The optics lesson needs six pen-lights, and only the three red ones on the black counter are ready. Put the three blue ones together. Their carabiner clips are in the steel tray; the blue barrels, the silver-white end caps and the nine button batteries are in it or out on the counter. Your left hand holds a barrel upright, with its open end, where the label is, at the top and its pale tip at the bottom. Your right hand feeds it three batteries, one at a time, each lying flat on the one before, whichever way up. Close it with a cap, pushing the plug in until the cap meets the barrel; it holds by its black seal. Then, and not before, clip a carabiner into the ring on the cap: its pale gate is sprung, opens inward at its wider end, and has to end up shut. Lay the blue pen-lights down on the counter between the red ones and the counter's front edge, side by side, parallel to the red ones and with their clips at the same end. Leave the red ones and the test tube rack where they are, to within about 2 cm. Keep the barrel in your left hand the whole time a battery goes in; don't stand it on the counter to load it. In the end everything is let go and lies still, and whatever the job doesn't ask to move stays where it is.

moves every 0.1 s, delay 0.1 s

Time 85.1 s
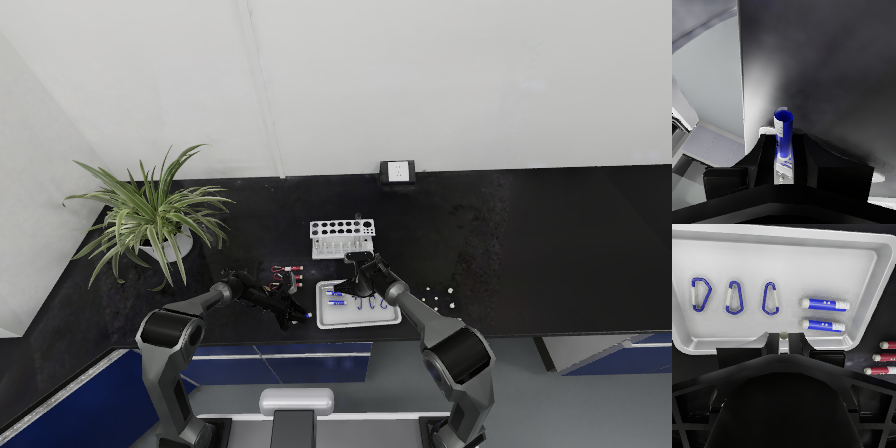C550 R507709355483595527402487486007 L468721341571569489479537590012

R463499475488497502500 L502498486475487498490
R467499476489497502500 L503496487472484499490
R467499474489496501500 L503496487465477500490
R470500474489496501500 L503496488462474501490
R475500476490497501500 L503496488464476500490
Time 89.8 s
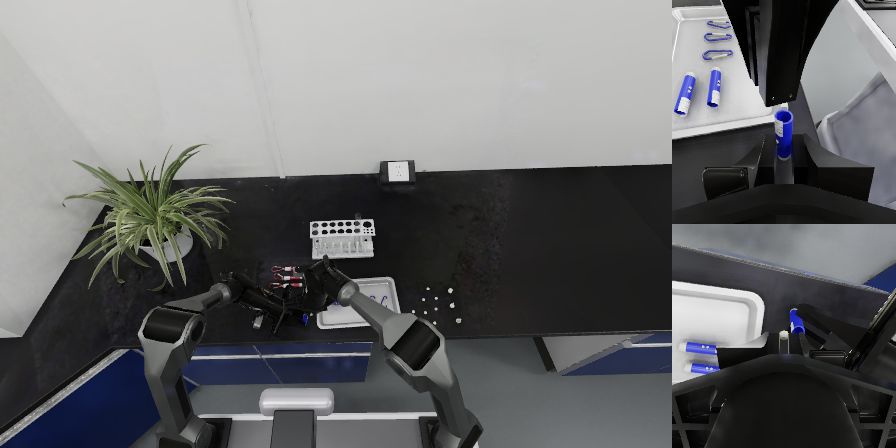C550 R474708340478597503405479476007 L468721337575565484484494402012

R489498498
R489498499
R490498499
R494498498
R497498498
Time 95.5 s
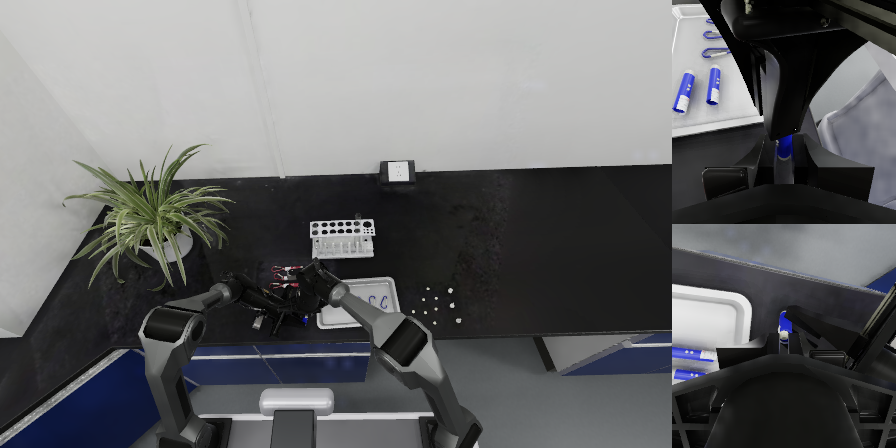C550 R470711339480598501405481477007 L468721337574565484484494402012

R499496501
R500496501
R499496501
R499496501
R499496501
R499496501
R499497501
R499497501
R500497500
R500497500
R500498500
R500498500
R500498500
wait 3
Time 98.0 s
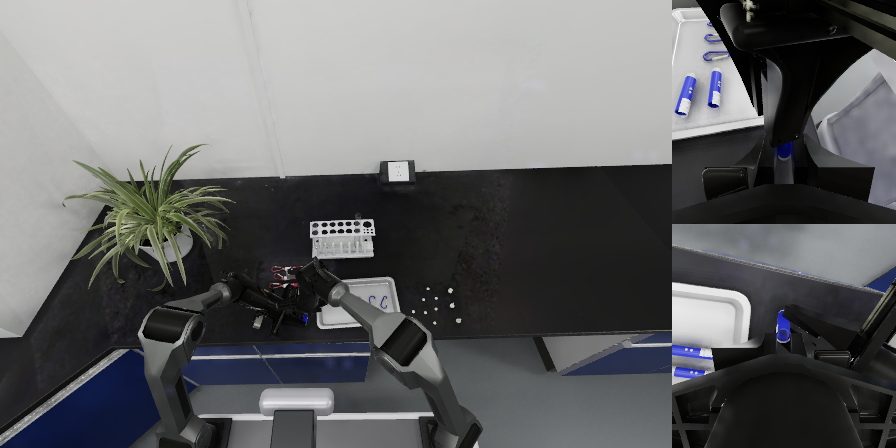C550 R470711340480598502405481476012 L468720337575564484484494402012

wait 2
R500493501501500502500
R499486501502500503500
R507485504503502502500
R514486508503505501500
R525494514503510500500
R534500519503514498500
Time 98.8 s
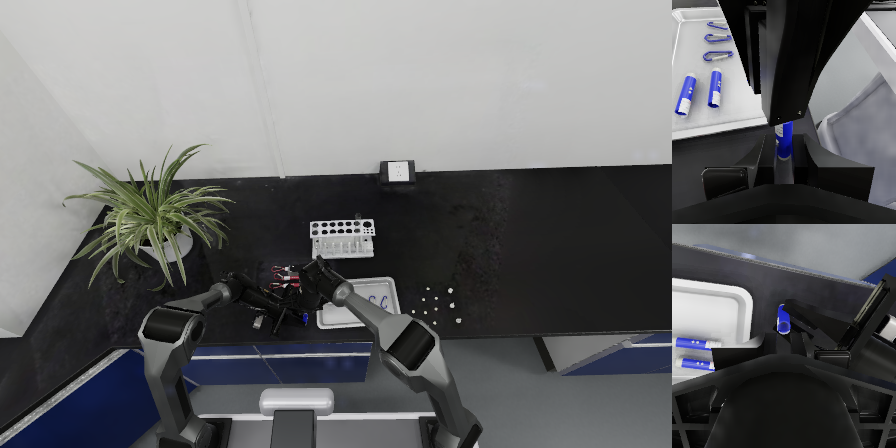C550 R472706340478597505405479478012 L468720337575564484484494402012

R539504521503517497500
R542506521504517497500
R536506518503515498500
R537507517503514498500
R539507516504515497500
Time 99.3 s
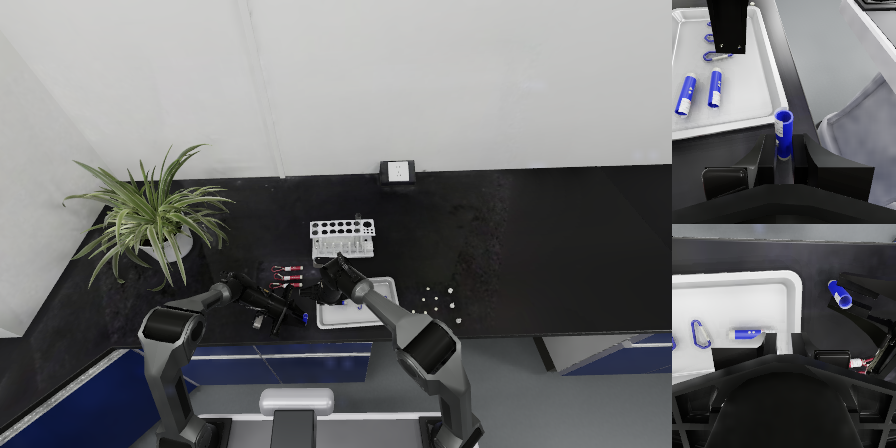C550 R487707346483598513401483497012 L468721337575564484484494402012

R540508516504515497500
R542509515504516496500
R544510513504516496500
R545510512504516496500
R546511509503516497506
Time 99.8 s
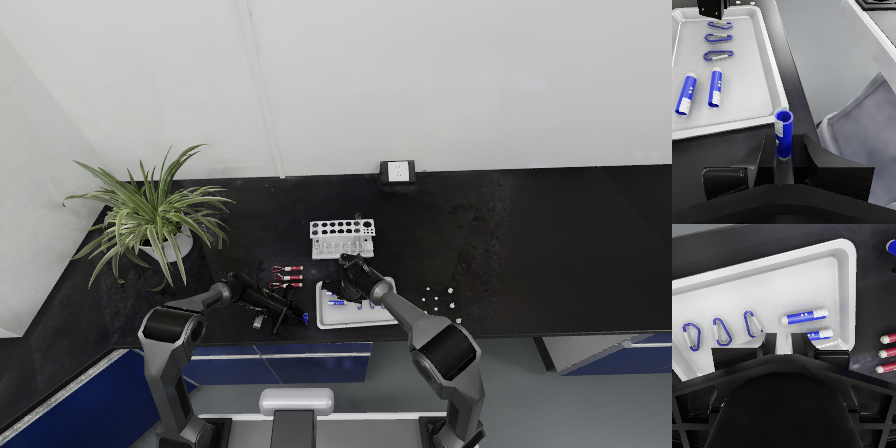C550 R503709350490597521402487517012 L468721337575564484484494401012

R546512508503515497506
R546512506504515497500
R546513503504515496500
R546513501504515496500
R546514500503514496500
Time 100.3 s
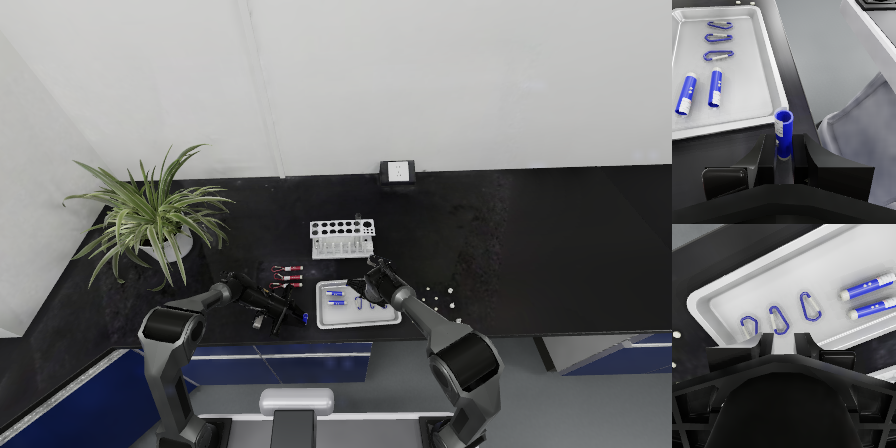C550 R521711351498596527408488537017 L468721337575564484484494401012

R546515498503514496500
R545516495502514496500
R544517493502513497500
R530513496501509497500
R525513496501507497500
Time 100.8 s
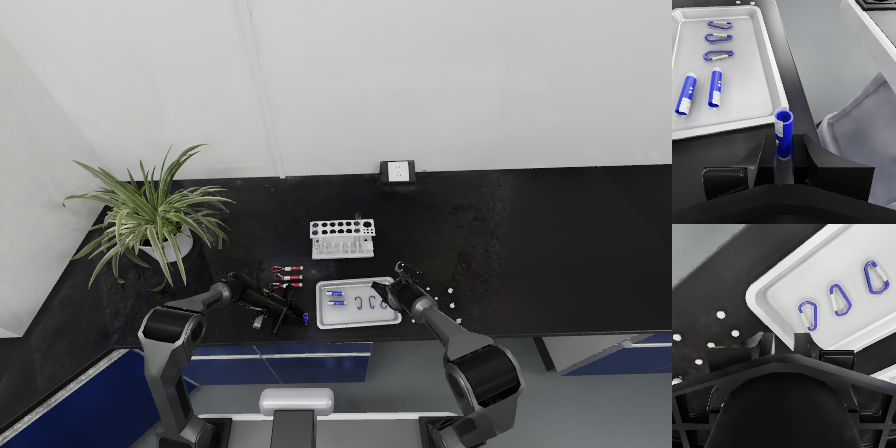C550 R538715348506595530417488554017 L468721337575564484484494401012

R523514495500506497500
R525515494500507497500
R523514494499506498500
R517512497499504498500
R513513498498502497500
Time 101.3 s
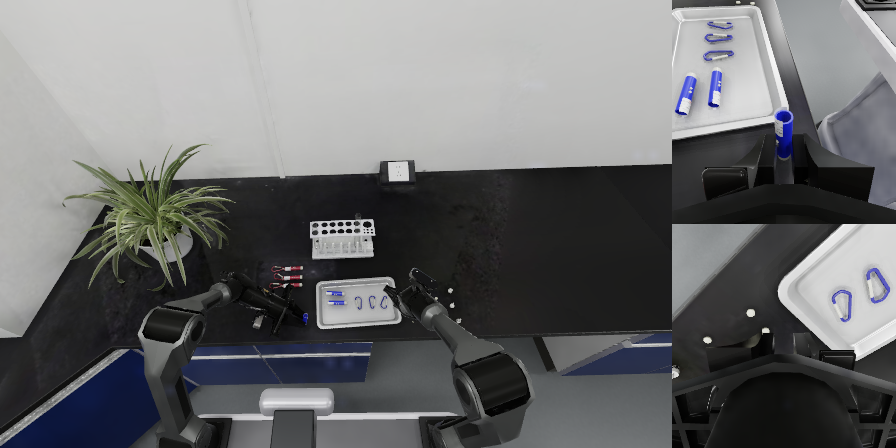C550 R545717345510594532422488561017 L468721337575564484484494401012

R511514498497502497500
R510515497497502497500
R510516497497502497500
R510517497496502497500
R511517497496502497500
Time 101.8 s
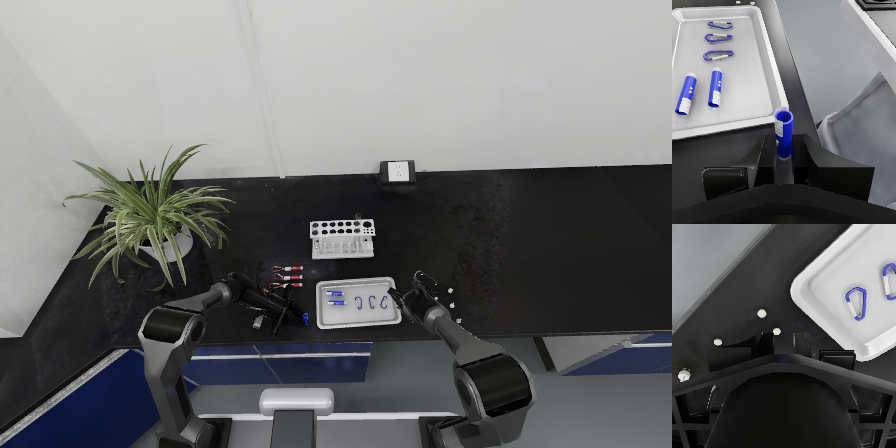C550 R549719344512594531424488564017 L468721337575564484484494401012

R509516497496501497500
R507515498496500497500
R506514499496500498500
R506514499496500498500
R505514499496500497500
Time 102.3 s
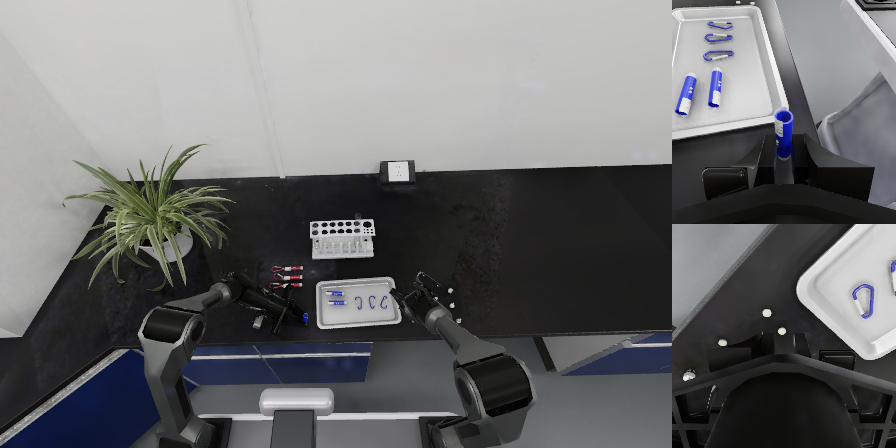C550 R550719343512594531425488565017 L468721337575564484484494401012

R504514498495499497500
R504510498496499498500
R502505499
R502502500
hold
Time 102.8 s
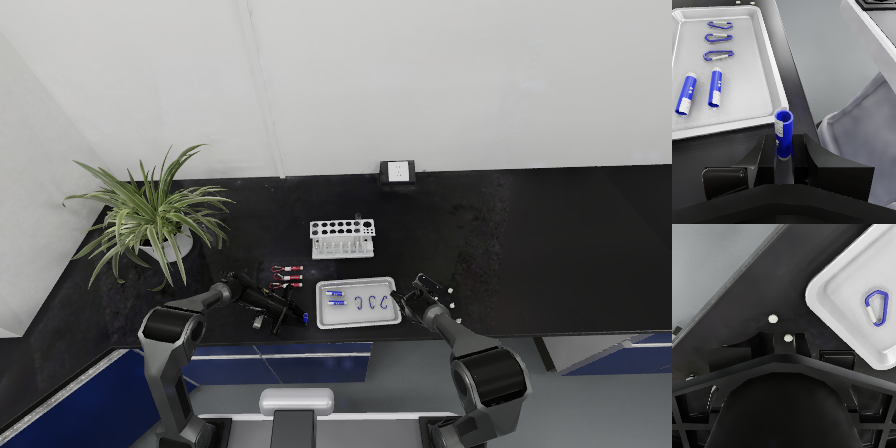C550 R551723343514595528425492565017 L468721337575564484484494401012

hold
hold
hold
R500505499498500499500
R501511497496501499500
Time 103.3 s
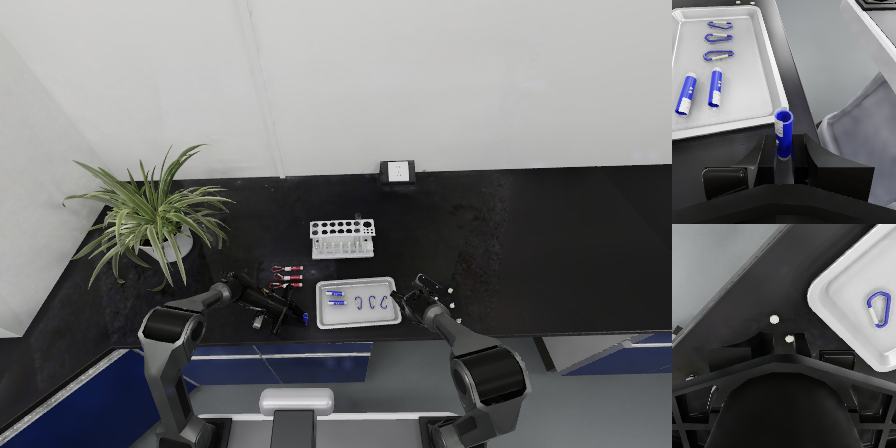C550 R551723343514595527424493565017 L468721337575564484484494401012

R501515496495501499500
R501516495495501499500
R501514496495501499500
R501512496496501499500
R500507497
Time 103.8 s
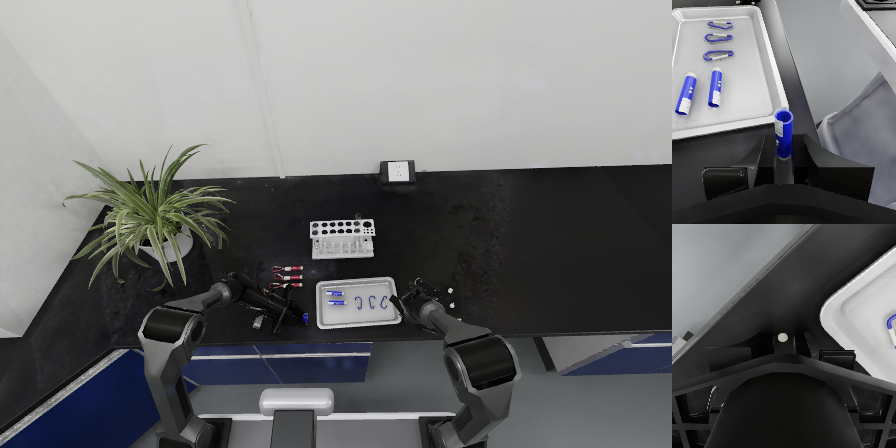C550 R552729341516597521424498565018 L468721337575564484484494401012

R500507497
R500507496498501500489
R500507496498501500489
R500507496498501500495
R499504496
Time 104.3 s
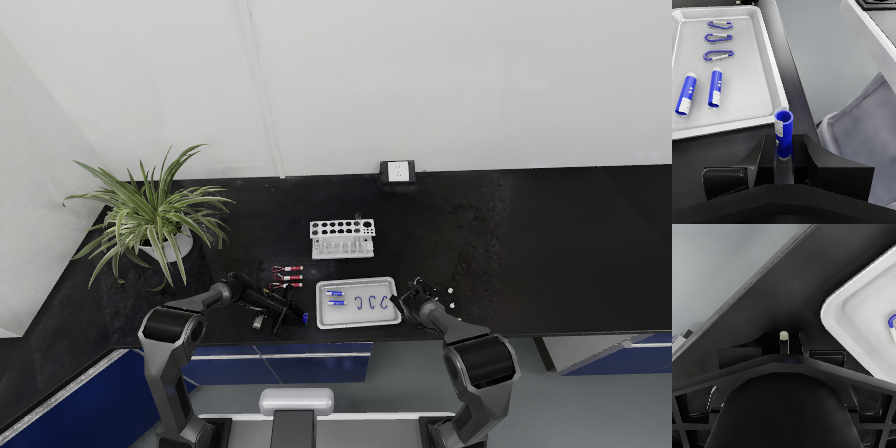C550 R552729341516596521424499565007 L468721337575564484484494401012

R499504496
R500504496
R499504496
R499504496
R497490498502500501500
R495477501506500503500
R483469507507496503500
R472466512506491503500
R463471514503488503500
R459474515502487503500
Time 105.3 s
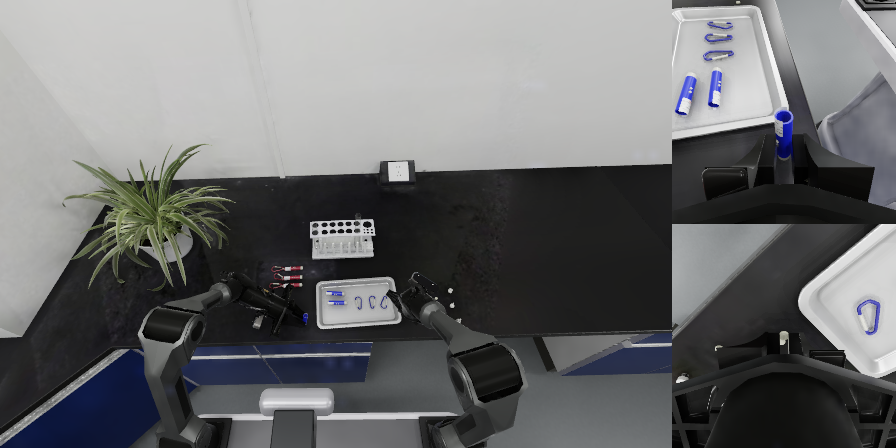C550 R547722344513596526421494561007 L468721337575564484484494401012

R461478513501488503500
R460482510499487503500
R458485508498487503500
R457486507498487503500
R456486504498486504500
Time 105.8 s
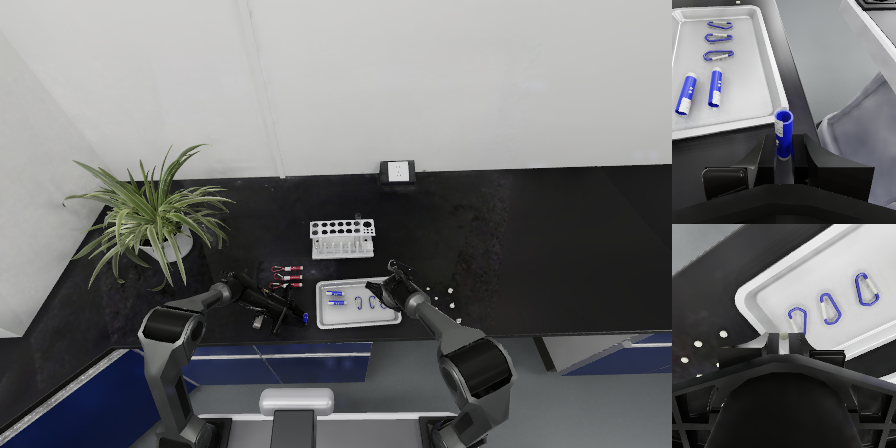C550 R532715350505596527411492545007 L468721337575564484484494401012

R454486502498486504500
R455486501498486504500
R454486499498486504500
R453485497498485504500
R455485496498486504500
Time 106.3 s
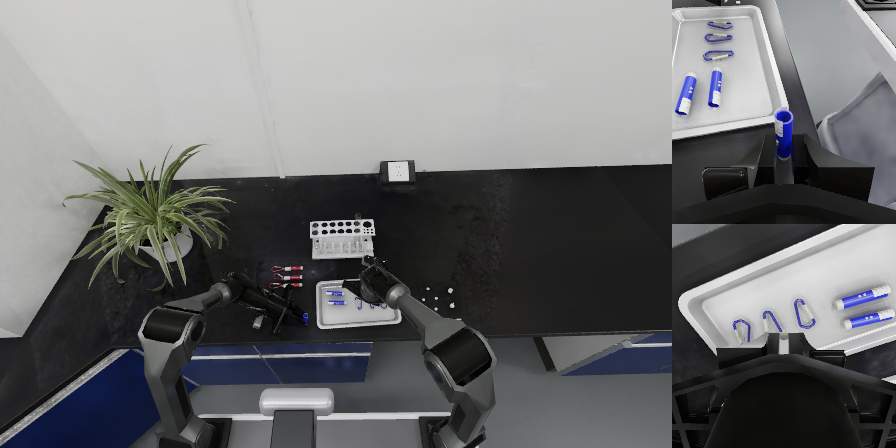C550 R515712351497597523404491528007 L468721337575564484484494401012

R454485493498485505500
R454484491498485505500
R456484490498486506500
R455484488498486506500
R454483486498485506500
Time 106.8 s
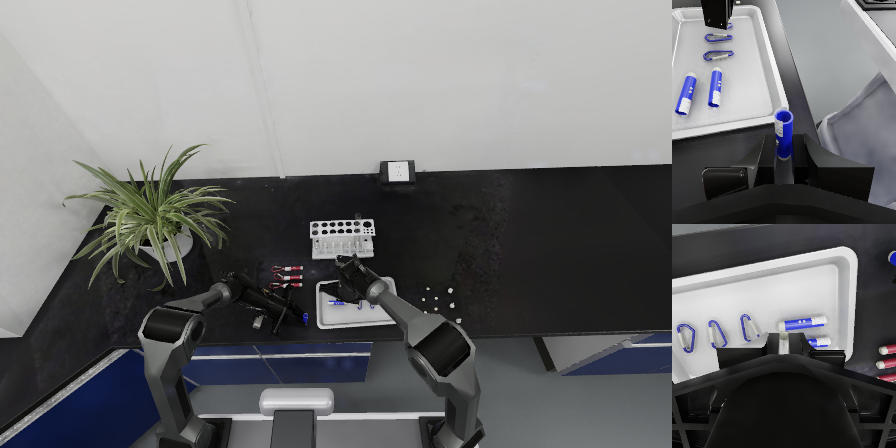C550 R498710349490598517401488508007 L468721337575564484484494401012

R458483486498486506500
R459483484498486506500
R460483483498487506500
R466484484499489506500
R470484485499490506500
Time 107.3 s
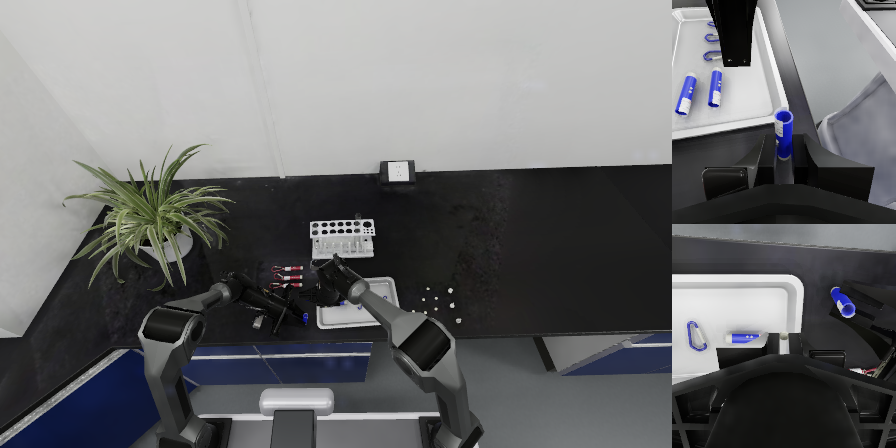C550 R483709345484598510402485490007 L468721337575564484484494401012

R473484486499491506500
R476484488499493505500
R479484488499494505500
R484484490500496505500
R486485492500497505500
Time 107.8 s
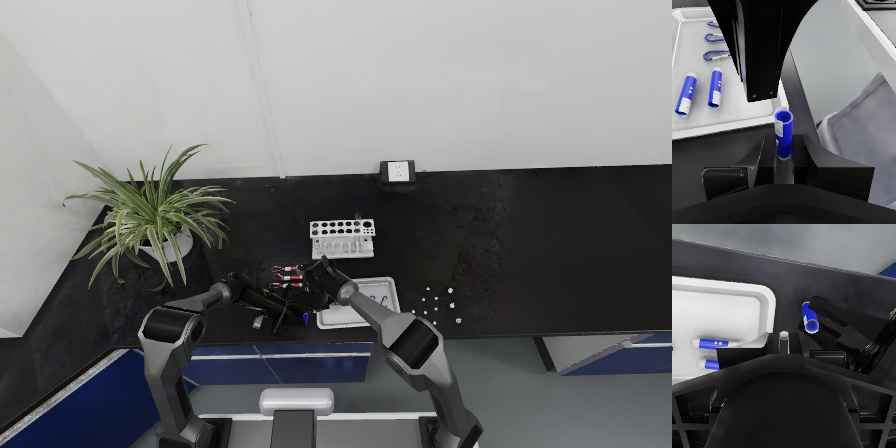C550 R476709342482598506403483481007 L468721337575564484484494401012

R486486493500497505500
R485487492500497505500
R485488492500497505500
R484487491500497505500
R486485492500497505500
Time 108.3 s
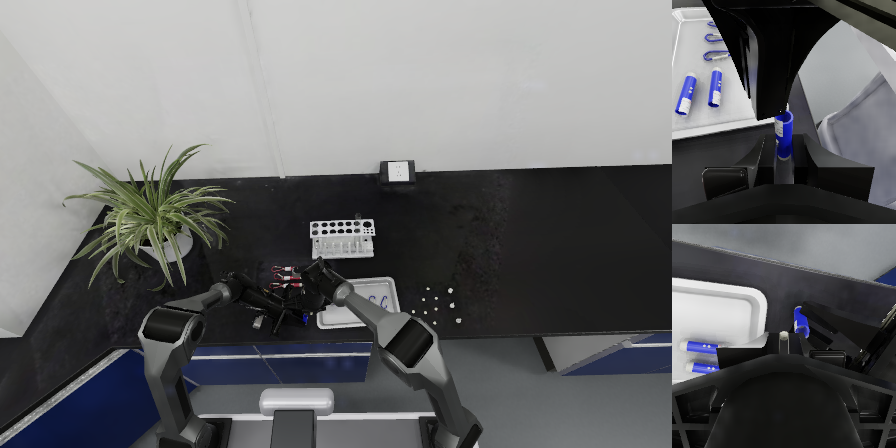C550 R474711341482598504404483478007 L468721337575564484484494401012

R489484493500498505500
R491483494500499505500
R492483494500499505500
R492483494500499505500
R492483494500499505500
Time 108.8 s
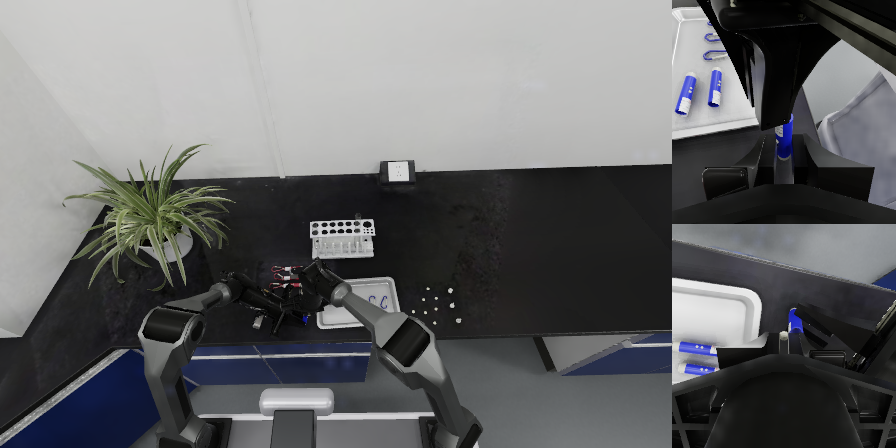C550 R472711341482598504404483476007 L468721337575565484484494401012

R493484495501500504500
R495486497501500504500
R498490499
R499495499
hold
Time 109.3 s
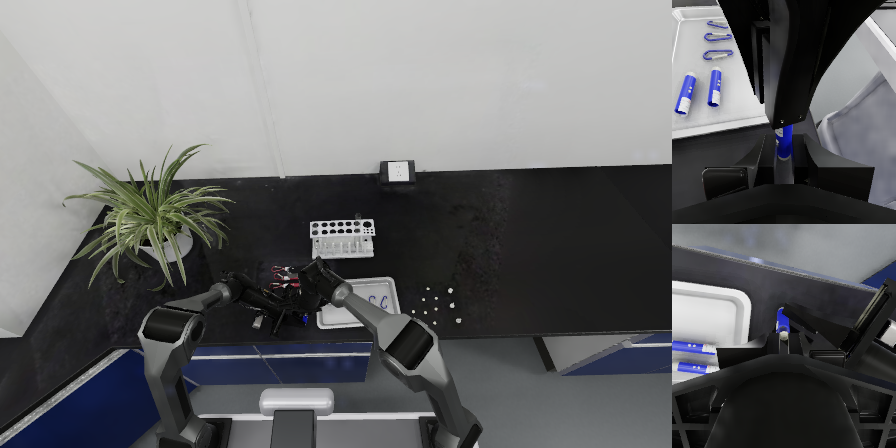C550 R470708339478597503405479476007 L468721337575565484484494402012

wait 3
R501505500500500499500
R501509500499500498500
R501511500
R501511500
R501514500498500497500
R501517500497500497500
R501515500498500497500
R501511500
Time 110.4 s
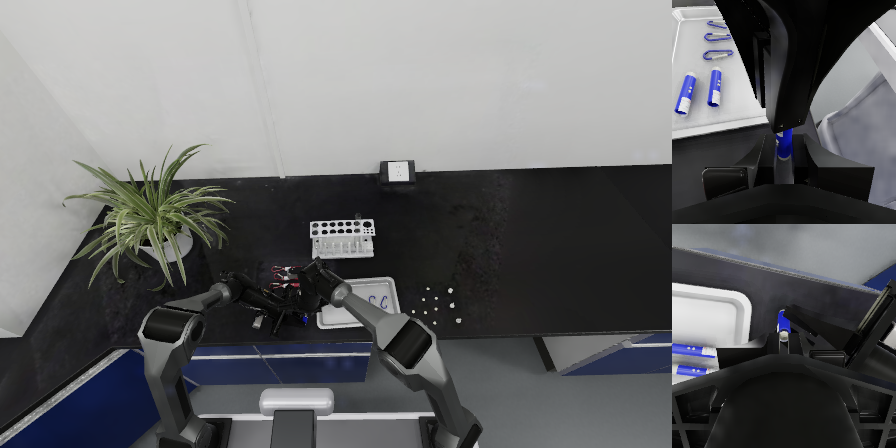C550 R470709339478598502405480476007 L468721337575565484484494402012

R501507501
R501507501
R501507501
R499506502
R498504504
R498501503
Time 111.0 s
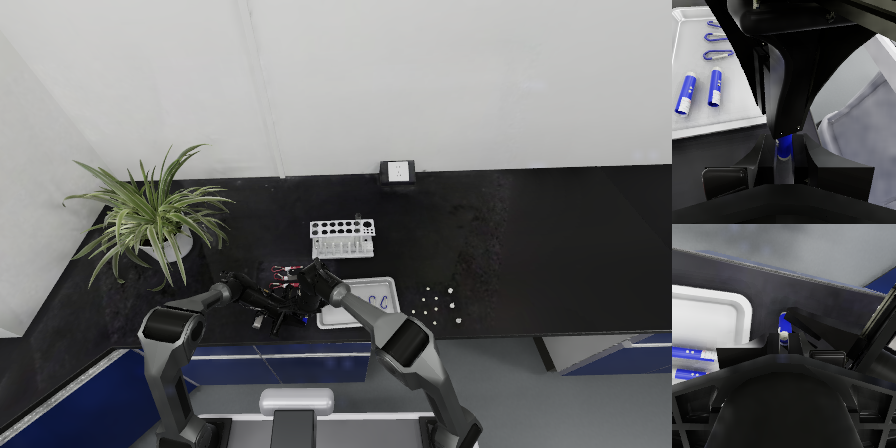C550 R470711339479598501405480476007 L468721337575565484484494402012

hold
hold
hold
hold
R501501501501501500508
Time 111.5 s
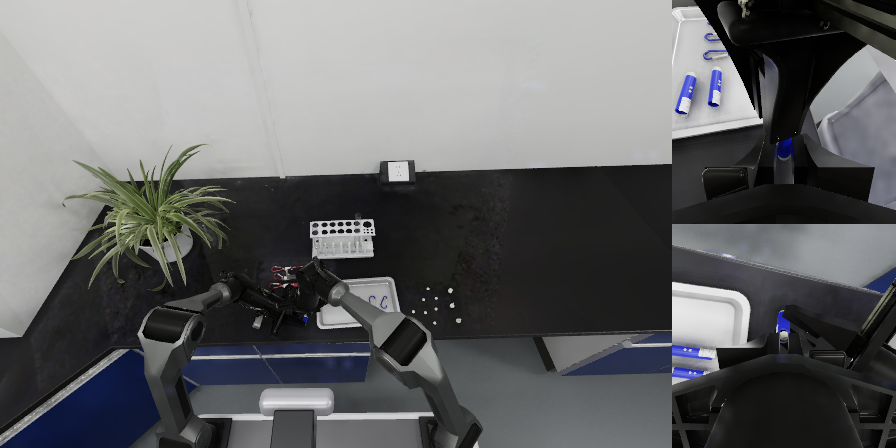C550 R469711340479598501405480476007 L468721337575565484484494401012

R501501500501501500508
R500501500501500500505
hold
hold
hold
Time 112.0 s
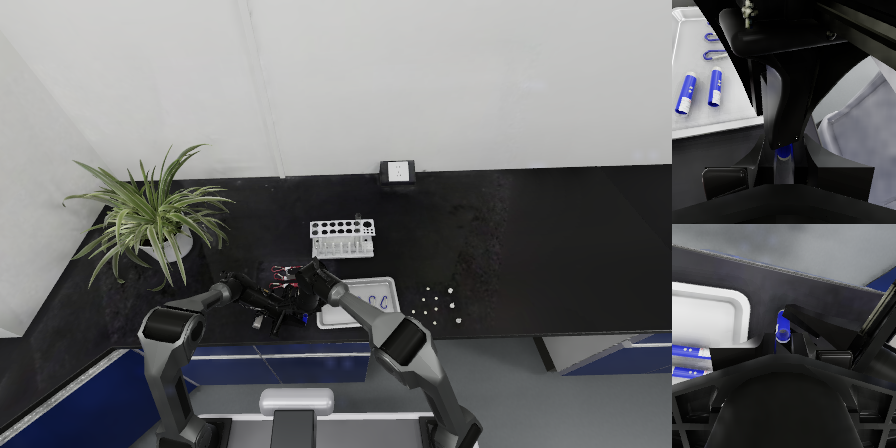C550 R469711340480598502405481476014 L468721337575565484484494401012

hold
hold
R500493500501500501500
R500486500502500503500
R507483504503502503500
